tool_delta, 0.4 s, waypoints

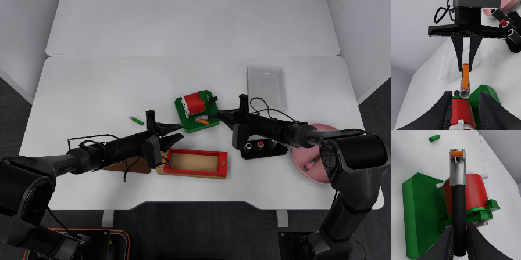R 82 765 392, -80 38 47, -2 -79 61, 11. L -51 701 307, 86 27 43, 5 79 -61, 24. Camera 876, 0 91 41, 100 0 0

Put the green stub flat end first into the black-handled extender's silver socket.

R500500500500500500489 L498500468502497498501
